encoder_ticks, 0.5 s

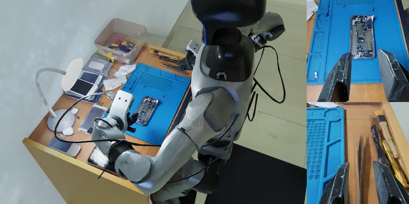R joints 45 -47 25 -19 37 -26 -29, 132 -259 45, 84 -20 -50, -22 -98 2, 25. L joints -54 66 -68 -3 -42 0 -54, 228 43 103, -15 -80 -58, -98 17 1, 28. Camera 31 527 859, 15 -58 -80, -97 -26 0
2556,1509,2338,1834,2465,1755,1722,25,1432,2801,1274,2008,1566,2046,1428,28

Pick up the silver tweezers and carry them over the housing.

2562,1513,2345,1828,2465,1759,1722,24,1432,2801,1274,2008,1566,2046,1428,27
